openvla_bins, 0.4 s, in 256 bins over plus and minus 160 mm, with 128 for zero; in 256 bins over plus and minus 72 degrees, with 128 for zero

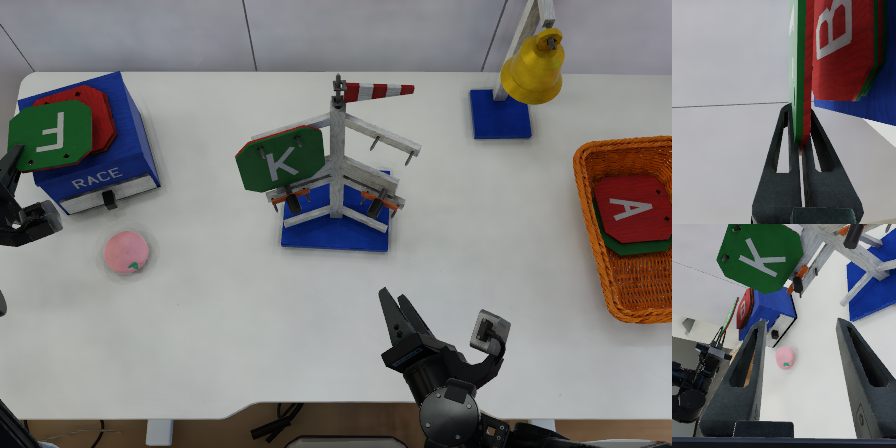R 72 94 817, -36 -78 51, 53 28 80, 45. L -443 -97 955, 24 -83 50, 3 52 85, 6. Camera 1035, 0 -36 -93

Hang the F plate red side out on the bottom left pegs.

128 128 128 128 128 128 120 201 171 109 110 143 133 0
